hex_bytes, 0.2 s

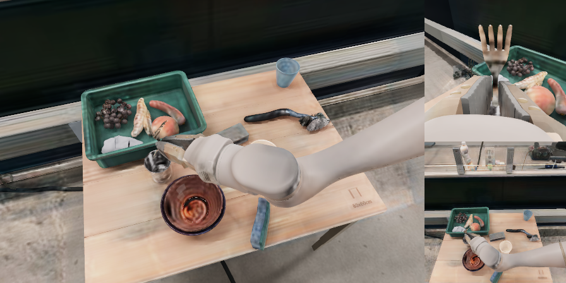R -112 540 353, -83 33 45, 48 1 88, 8. Camera 736, 0 83 56, 100 0 0

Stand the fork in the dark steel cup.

795804825800800800FFF
